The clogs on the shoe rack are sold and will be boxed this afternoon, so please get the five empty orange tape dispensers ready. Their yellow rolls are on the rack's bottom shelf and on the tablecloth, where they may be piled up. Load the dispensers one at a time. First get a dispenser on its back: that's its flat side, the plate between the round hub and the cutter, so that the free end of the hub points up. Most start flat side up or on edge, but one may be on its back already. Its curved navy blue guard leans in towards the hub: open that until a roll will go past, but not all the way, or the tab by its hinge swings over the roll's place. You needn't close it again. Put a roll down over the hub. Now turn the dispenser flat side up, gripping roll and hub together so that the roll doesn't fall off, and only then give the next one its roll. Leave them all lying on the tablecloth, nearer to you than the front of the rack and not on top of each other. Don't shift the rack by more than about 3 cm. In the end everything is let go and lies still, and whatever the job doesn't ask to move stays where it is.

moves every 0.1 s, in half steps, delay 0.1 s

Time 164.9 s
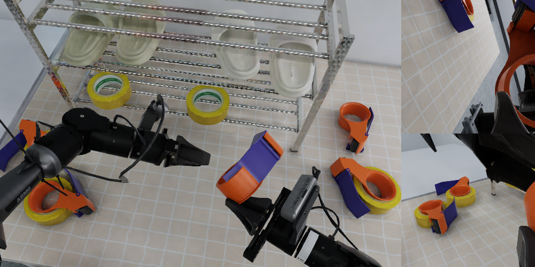C556 R515632304418509557557506582009 L504627322593535494530413460036

L502506502
L502506502
hold
hold
hold
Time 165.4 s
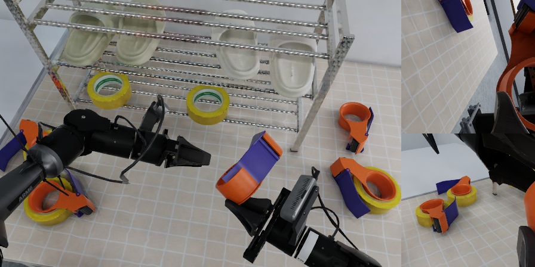C556 R515632304418509556557505582009 L504628322594534494529412462036

hold
L507506494495496505500
L514512489489494508500
L529520482482490512500
L540524475479488515500
L542526477482490512500
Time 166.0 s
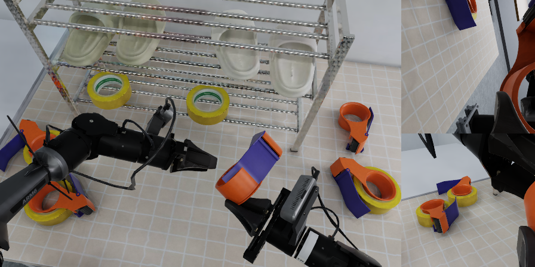C556 R515632304418509556557505582009 L509631320592538494535411471036

L541526481488492509500
L532520485495496505500
L527518490
L521512494
L517510494
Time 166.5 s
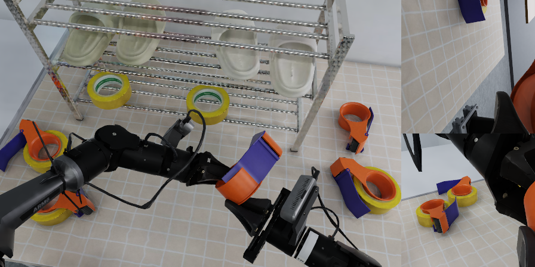C556 R515632304418509556557505582009 L516636316591541495539411477036

L510506498502498500464
L504502501502498500464
L502500502502500500480
L498502502502500502490
L498502502502500502490
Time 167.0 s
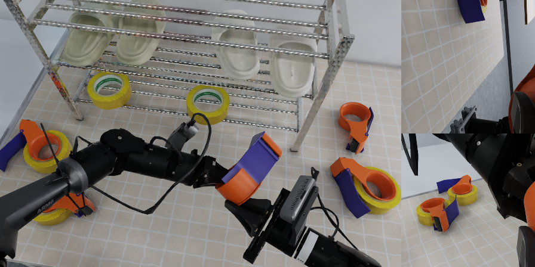C556 R515633304418509556557505582009 L518636316591541495539411477012

L498502502500500502490
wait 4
R502504500500502500525 L500494502502498500490
R502512500497502496525 L502488502502498498490
R505514497497502496517 L502490502
R511520494497502495500 L502490500
R523524483495502495500 L498488500
R532530475495500495500 L496488501502502498490
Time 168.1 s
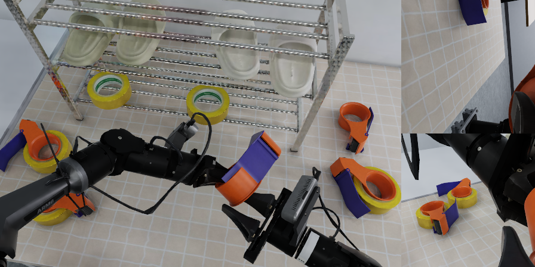C556 R515632304418508557557505582032 L518637316591541496539411477012

R542534467493500495500 L491486504
R547534462491500496500 L486482509
R542538465491510477517 L489496504504496507490
R531542471490518459517 L494510499506490517490
R552530487494538450508 L494530501508480531490
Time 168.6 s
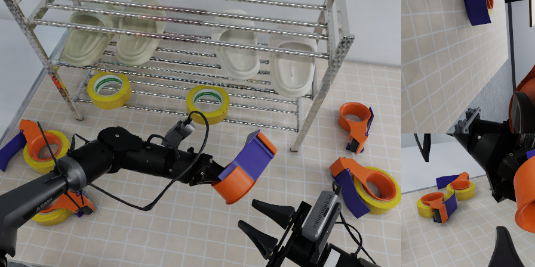C556 R523633296420514558559500581048 L516639318589546498544413478011

R580516502498556451500 L493542504512470540490
R618480517507570466500 L493542507515466544490
R642454526516578478500 L492536512519464541490
R664450532514584487500 L495526515519466533490
R677458535510586488500 L502516518520470527490
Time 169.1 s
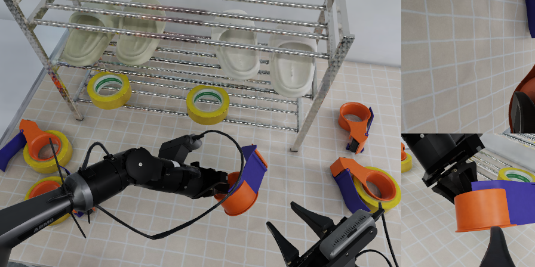C556 R543626297454520587585480549048 L515651316568571517573434484011

R681490528494584483500 L503512516517474523490
R682520520479580478500 L505512513515476523490
R671550497460574476500 L505518513516474527490
R659568477448566476500 L502522512517474531490
R629584451433552483500 L501534514518466539490
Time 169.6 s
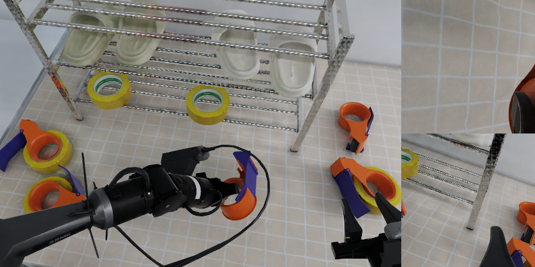C556 R573624300501529596596474507048 L514658317548582531587452491011

R602594432424540489500 L497542517519462545490
R548592425423514502500 L495540517522460547490
R507584423427496511500 L495536517523460544490
R458556443443472520500 L497530515519466535490
R426536460457456527500 L497526513518472529490
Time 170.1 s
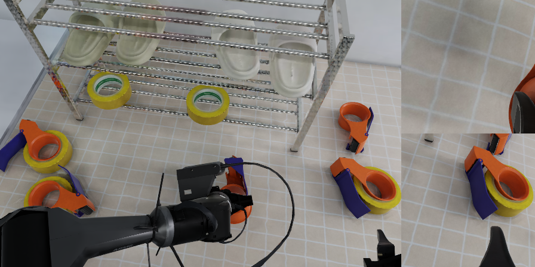C556 R587637287516568572596474503048 L513671318505587549598488512011

R409510494475442530500 L498522511515480521490
R400494519488436531500 L498520509513484516490
R405488544498436529500 L500518508510488510490
R412490557500440529500 L502516508507492507490
R430498557499452525500 L502512508507494503490
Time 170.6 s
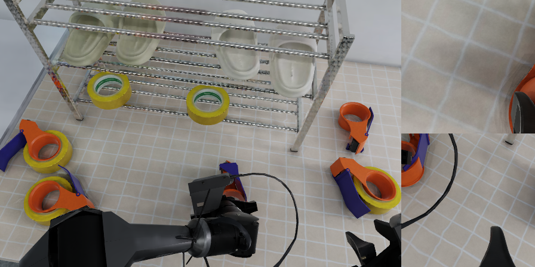C556 R572634292480571568592489538048 L513678319489584553598499522011

R443502551501460522500 L501508506507496503490
R454508536497470517500 L503502505506498501490
R463510526497476513500 L503500505
R470510514496482511500 L503496505
R479510508495488507500 L503496505
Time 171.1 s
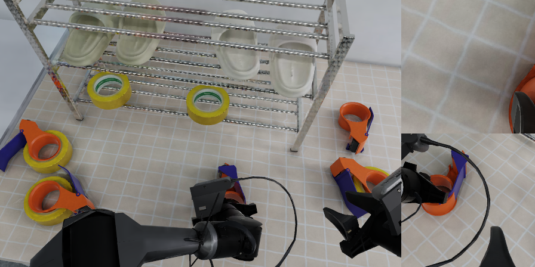C556 R563632303458565564582497557048 L512682319486583554597501524011

R484512501495492505500 L503494504504500499525
R487512499495494505500 L503494504504500499525
R491512496495494503500 L502488502502500498518
R491514494493494504500 L504478499
R491516494493494504500 L510460490499502494500
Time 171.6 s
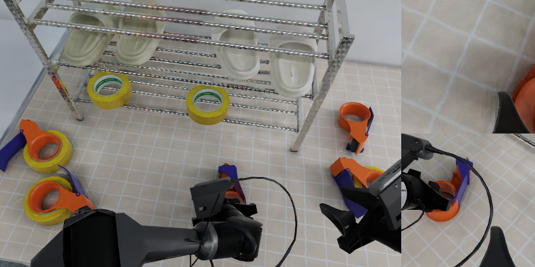C556 R562632304456563564581497558048 L513682319486583554597501524035

R491516494493494504500 L514442481494502489500
R491514494493494504500 L521434465480504482500
R491514494493496504500 L525434452468508476500
R491514494493496504500 L528460445455512469534
R493514493491496504500 L528486445448514464534
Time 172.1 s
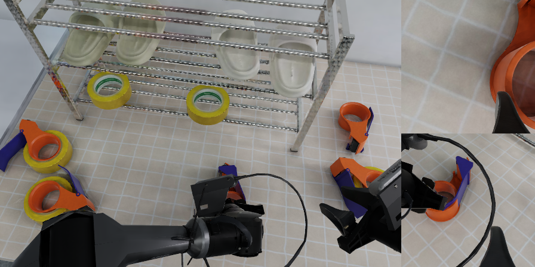C556 R562632304456563564581497558048 L516672311498592540598493521049

R485520489486492503500 L539494463447512452519
R478522484482488502500 L548496478451508443500
R460528476471482496500 L556476513466500434500
R446532468459476490500 L560456543479492429500
R433538465448472476500 L551438581495480427500
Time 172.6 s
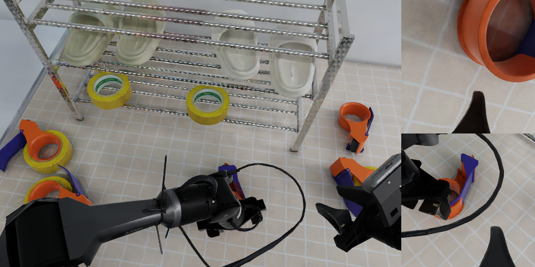C556 R558632303455569557577498564048 L525672308535593509590464525068

R429542464443470463500 L539430610505472427500
R428564498451476449500 L512430636517460435500
R431582531461482441500 L488430651523452444500
R425604554478484443500 L457438658528444457500
R422618567489484447500 L433446659530442465500
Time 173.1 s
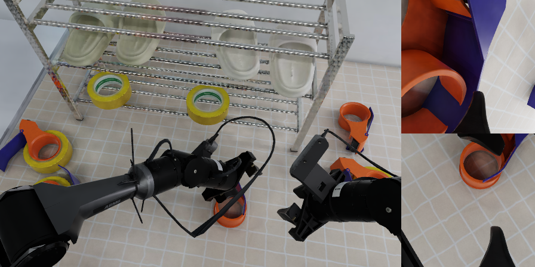C556 R541643307473592527563496578048 L528662334565570530558429540068

R422616559497482458500 L406458648528438478500
R424608548501480463500 L386468638524436487500
R441584531503484473500 L382478610518440496500
R455566518502486479500 L384486589515446501500
R473548508501492484500 L406490560509460504500
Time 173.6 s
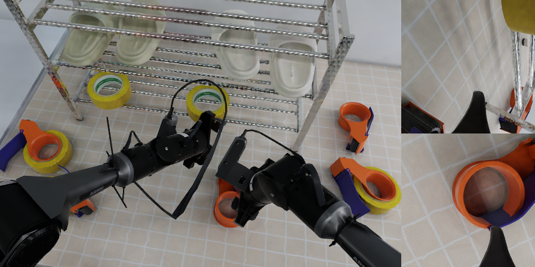C556 R524662317489596527549481585048 L507658361550558564532418548068

R482538502500494488500 L425492542505468505500
R493528497498498490500 L446492525503478505500
R501520496496500491500 L459492517503484504500
R507516494496500493500 L473490510504492501500
R509514492494500493500 L483488506
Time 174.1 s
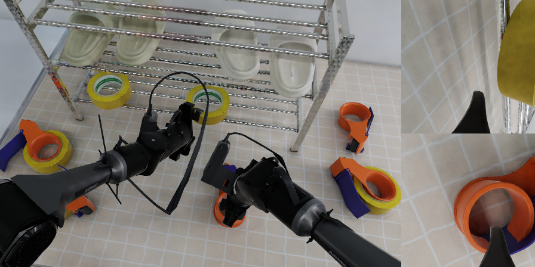C556 R521665319491595529546478586048 L498659366539558572527419552068

R511516492494500493500 L490486502
R510516490494500493500 L492486502
R510516490494500493500 L492486502
R510516490494500493500 L492486502
R510516490494500493500 L492488502
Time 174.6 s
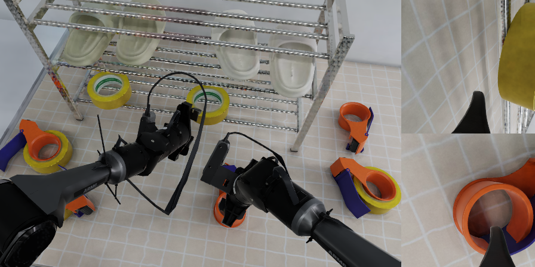C556 R521665319491595529546478586048 L497659366538558572526418551068

R510516490494500493500 L493490504
R511516492494500493500 L495492503
R511514492494500493500 L495492503
R509510492495500495500 L494492501
R508508490495502495500 L494492501
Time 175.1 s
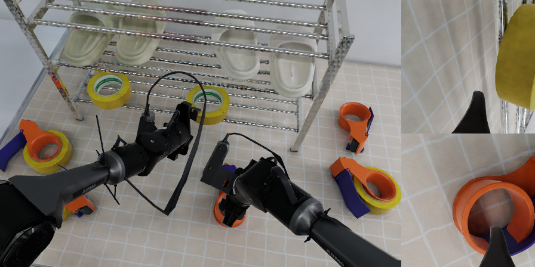C556 R521666319492596528545478586048 L497659366538557572526418551068

R506506491 L494492501
R507506493 L495492503
R507506493 L495492503
R507504494 L496494503
R507504494 L496494503
R507504494 L496494503
R507504494 L496494501
R507504494 L496494503
R507504494 L496494503
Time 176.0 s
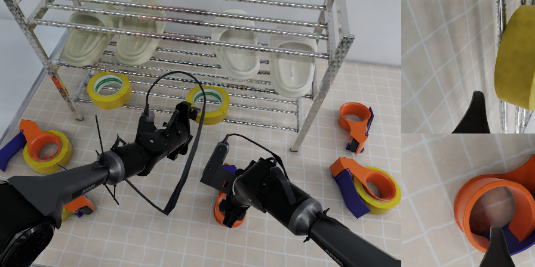C556 R521666318493596527545479586048 L497658366538557573526418551068

R505504495 L496494503
R504502497 L496494501
L496494503
L496494503
L496496501
R498514500 L502502512
R496528503500498502500 L509508523
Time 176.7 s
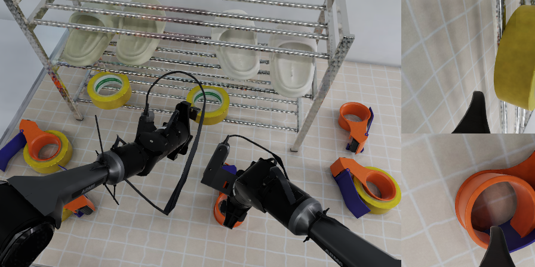C556 R522667318494596526546479586048 L497658366538557573526418551068

R495542505 L518518539
R492546510 L525524550502502500500
R492540510 L524524546
R494532509 L521522541
R495524507 L519516531
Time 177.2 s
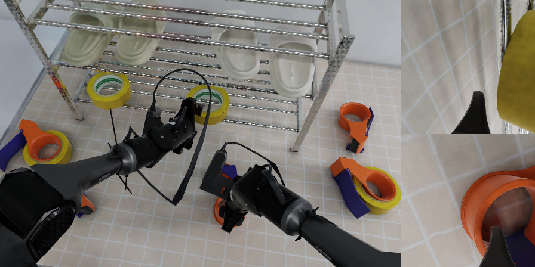C556 R521675318495597525545480587048 L500664374538557573526418550068

R495520507 L518514527
R497512507501506504505 L515510521
R502506508500510502505 L512508518
R506502511503524504515 L509506514500502500460
R509500514503536504514 L507504513500502500460
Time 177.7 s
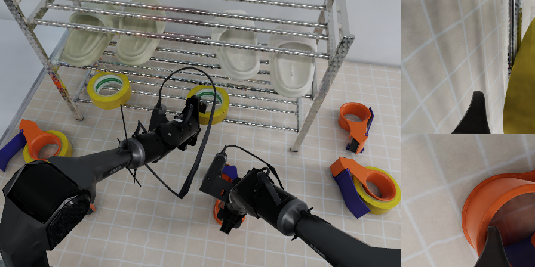C556 R522678318495597525549480585059 L503667377538557573526418550054

R513500516503546504519 L506502509500502500460
R517504513500548502514 L506500507500502500460
R522508510498550500520 L505500505500502500460
R524512507496550499514 L503500504500502500460
R517508505496534499506 L504490507504500499490
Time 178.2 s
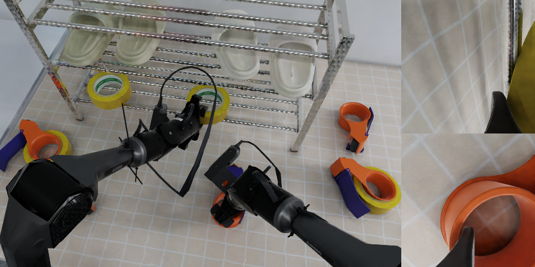C556 R524678321503596527574480564090 L503667378539557573527418550042

R509502504498516500500 L504480511
R503494504500504500487 L505472513507500496490
R501490504502502502487 L505464515509500496490
R505476505500500502494 L500466498507498496490
R509462506501500504500 L496470478504500499490
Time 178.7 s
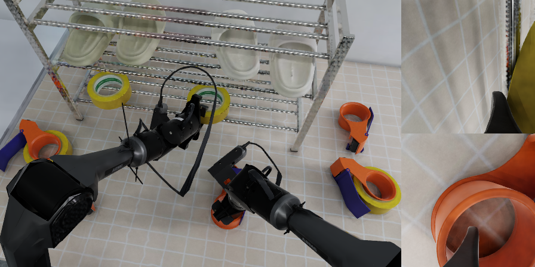C556 R525679321505597526578480559079 L503666378539557573526418550042

R526440505498500509500 L490452451506500499490
R537424503497500513500 L490430431510500498490
R566416493493500526475 L500432402515508505490
R586414482491498537475 L506442382519516510490
R595412476500494547485 L522464369522528520490
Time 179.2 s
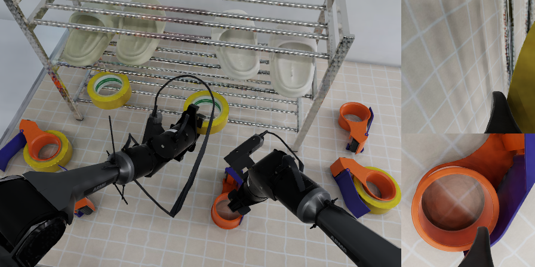C556 R536665321495597522581491558055 L501660361540556572532417546042

R592412471509492551495 L533478364526538525490
R581408475525492550500 L542484367529544531490
R571404479536494548500 L544484368531546532490
R562404485547496539500 L545484372533548532490
R555406489552498532500 L542486375531546530490
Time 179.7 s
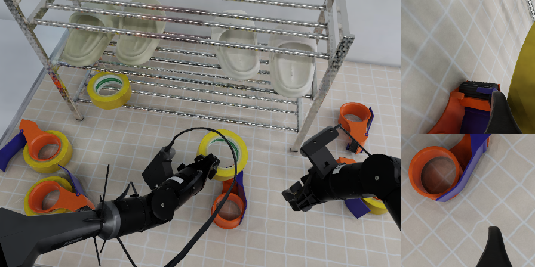C556 R555647316463586535580510560051 L510660330551556566561423519042

R542422493547500521500 L533488395526538525490
R532436495540500514500 L527486415522530520490
R522454498530500508500 L517486443517520513490
R518464498524502505500 L512484461514514507490
R512472498517500503500 L507484476511508504490
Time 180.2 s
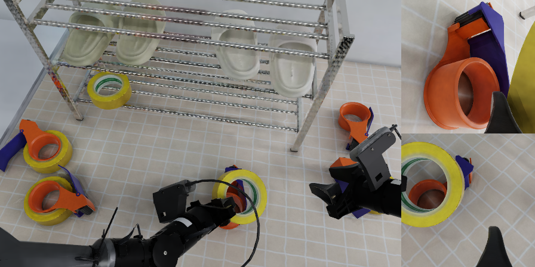C556 R562636316455571554580504560051 L515661313557557559573432494042

R508478498513500501500 L505484483509504502490
R504484497511500502500 L503482493506502499490
R500488498507500503500 L502482500
R500490498 L503482504
R500492498 L503482504
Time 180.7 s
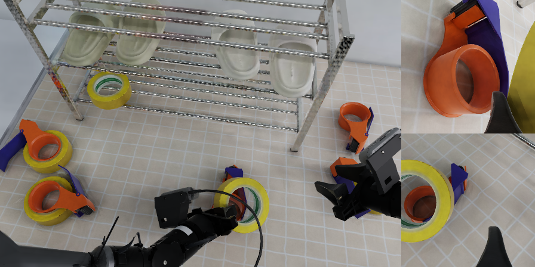C556 R563634315455568558580501560051 L516661309558557559575435490042

R500492498 L503482504
R498492498 L503482504
R498492498 L503482504
R498492498 L503482504
R498492498 L503486504
R498492498 L502490502
R500492498 L504492501
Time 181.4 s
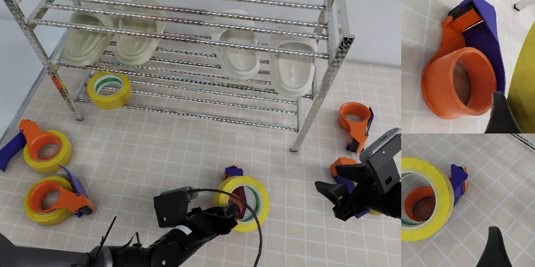C556 R563634315455567559580501560051 L515660310558556559574434490042

R500496500 L504494501
L504494501
L504494501
L504494501
L504494501
L504494501
L502494502
L504494501
L504494501
R494510499493500497500 L500486512502504500490
R488522500485500497500 L497478525502510502490
R469548500470502494500 L483460546507520505490
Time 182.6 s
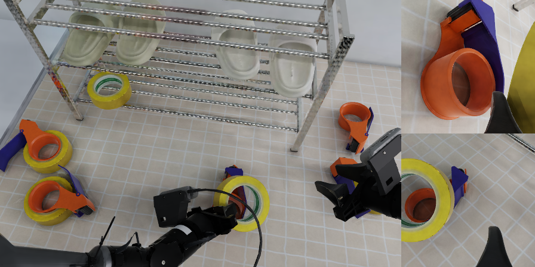C556 R563634315455568558580501561051 L515660310558556559574434489042

R458570505459504488500 L473446565511528506490
R444588507453510479500 L451426571520538510490
R437596511455512469500 L435414573529544512490
R428590515466516462500 L414412557537548519490
R422582518477516460500 L400416541542548524490
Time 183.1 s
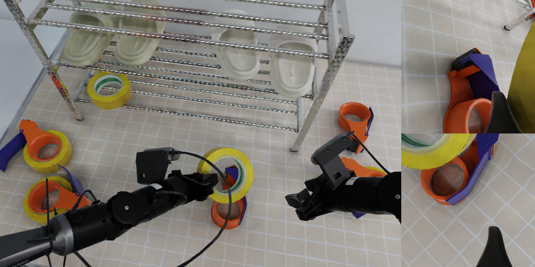C556 R550650313465587534581510558051 L504648325566554553574441468042

R409568523494514460500 L391428514543548530490
R397556525507512464500 L387436495542546534490
R397540525517508472500 L388450472538542537490
R404528522523506481500 L389460458537540541490
R424514518520504490500 L408474452528536537490
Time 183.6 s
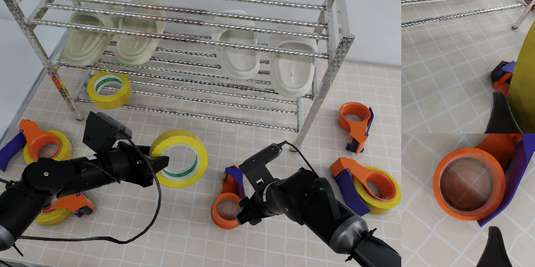C556 R530664314493595531585489552051 L476634327568555549569477431042

R440508514519502494500 L428482449521530532490
R454502514514500499500 L452488457513522522490
R464500514512500500500 L468492464507518515490
R474498512508498500500 L483492475504512509490
R480498512506498501500 L490492480501510506490
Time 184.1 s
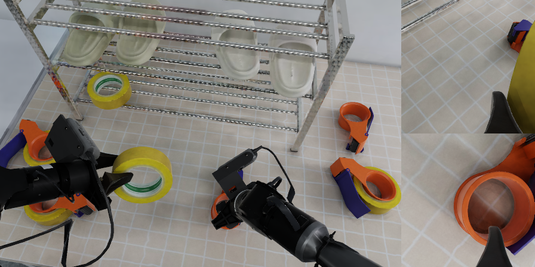C556 R522666314497593537584483551051 L464633319564562546560498420042

R486498513507498503500 L496492489
R488498511507498503500 L501492494
R488498511 L505492497
R489500508 L505490497
R489500508 L506490499
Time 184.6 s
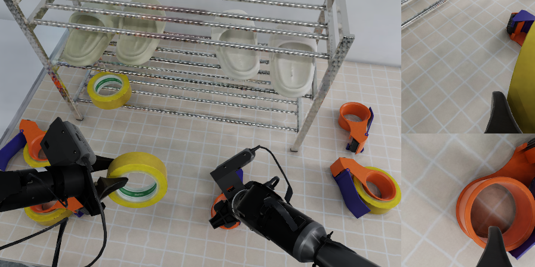C556 R522666315496592538584483551051 L463633318563563545558500419042

R489500508 L506490499499502494490
R489500508 L505492497499502494490
R491500508 L505492497497502495490
R489500508 L507492496497502495490
R491500506 L509492496496502493490
R493502504 L508492498496500493490
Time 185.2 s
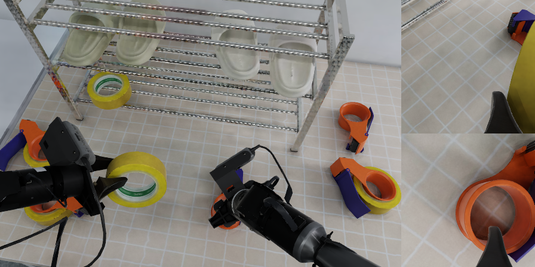C556 R521665315496592539584483551051 L463633318563563546558501419042

R493502506 L508492498497500495490
R493502506 L508492498497502495490
R493502504 L506492499496500493490
R493502504 L506492499497500495490
R493502506 L508492498497500495490
R493502506 L508492498496500493490
R493502506 L506492499496500493490
R493502506 L506492499497500495490
R493502506 L508492498497502495490
R495500503 L508492498496502493490
R496498503 L506492499497500495490
L508492498497502495490
L508492498496502493490
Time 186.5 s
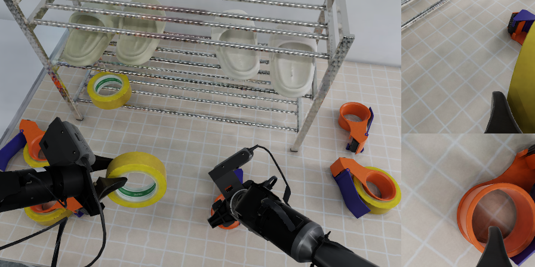C556 R521666316495592540584482551051 L463633318562563546558501419042

R497514505500500500500 L506492499497500495490
R496528509 L508492498497500495490
R498542511498502498500 L508492498496502493490
R502550508 L506492499496500493490
R503548505 L508492498497500495490
R505540503 L508492498497502495490
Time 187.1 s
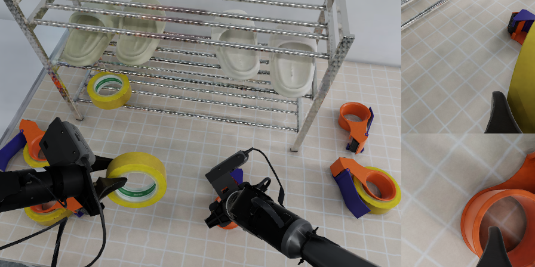C556 R519672317496592539584482551051 L463633318562563546558501419042

R505530503 L506492499496500493490
R504524501 L506492499497500495490
R495514497 L508492498497502495490
R486506493500506500500 L508492498497502495490
R484504491500510500514 L506492499497500495490
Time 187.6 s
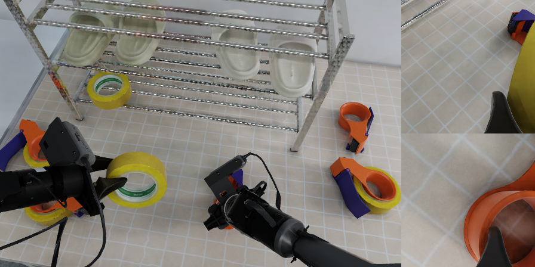C556 R519677317496592539585482550051 L463633318562563546558501419042

R482502491498514500514 L506492499497500495490
R486502491498516498520 L506492499497500495490
R490504490497518496513 L508492498496500493490
R492506489497518496518 L508492500496500493490
R494506489497518496513 L506492499497500495490
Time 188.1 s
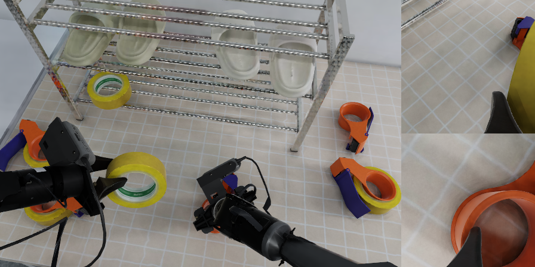C556 R514677316498591540589483542082 L463633318562563546559501419042

R498506490497512496507 L506492499497502495490
R508510490495508495500 L506492499497502495490
R511506492495504495488 L508494498497502495490
R510504490495502495488 L508494500499502494490
R515488493495502497494 L506494501499500494490
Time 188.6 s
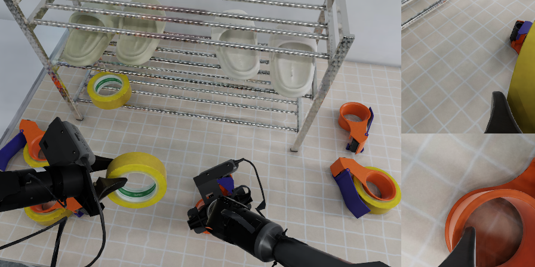C556 R512677316499591541591484538077 L463632318563563545558501419042

R519472494 L506494501
R536448497494502501500 L506494501497500495490
R551428498495502503500 L504494501497500495490
R584424493492500512474 L515504501492500491490
R607426486491498518474 L524516499485502489490
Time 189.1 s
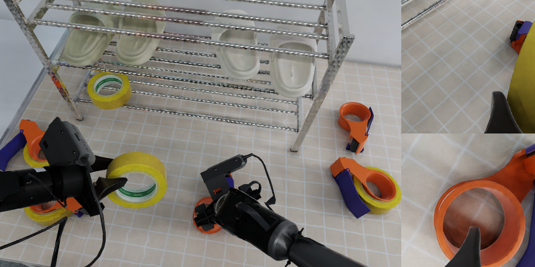C556 R519668316497592538592487538064 L463632318563563545558500419042

R621434475495496526487 L550538496470504484490
R622440467502494528500 L569556490457506480490
R615440464515494532500 L591574483442508477490
R607436464525494532500 L604582479436510475490
R595436464536498527500 L609584473434512475490
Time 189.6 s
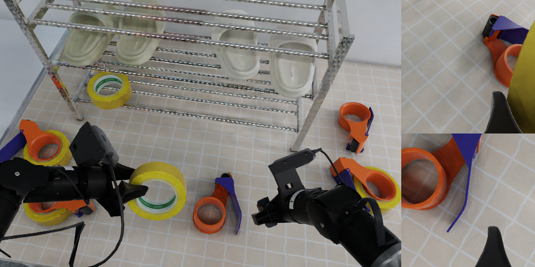C556 R543656310481590539592503539051 L474642316570566527552478418042

R585438466543500522500 L610582471434512475490
R568450472542502514500 L597566474442510477490
R553460479538502506500 L581552477451508480490
R536472486529504502500 L559534480464506483490
R527478490523504501500 L545522482472506485490
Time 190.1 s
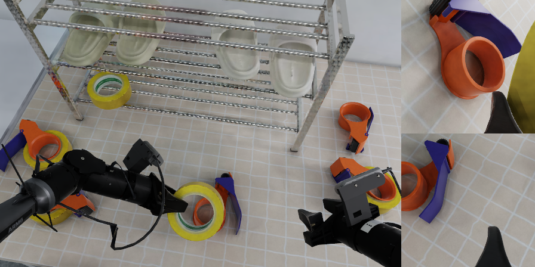C556 R559645304471573562592503538051 L494658312579561496542440431042

R517484494516504501500 L534512485479506488490
R513488495512502500500 L528508486484506491490
R507492496508502500500 L520500488488504492490
R504494497 L516492489490504492490
R502494498 L512490491492504491490
